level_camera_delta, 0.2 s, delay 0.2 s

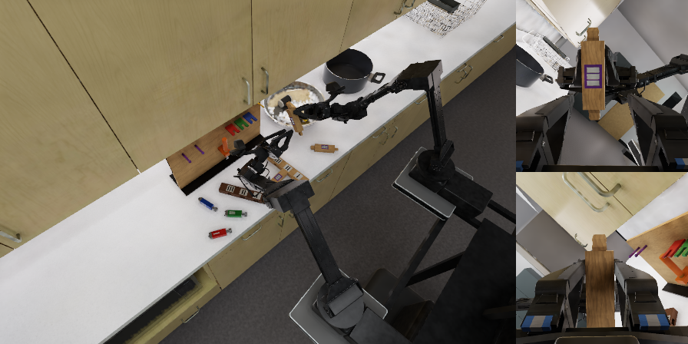R 131 811 744, -95 -27 -17, -31 70 64, 30. L 102 843 678, 64 -32 70, 34 -70 -63, 59. Camera 1132, 0 86 52, 100 0 0

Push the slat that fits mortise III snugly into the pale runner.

R502491500500500503486 L497502500500500499501
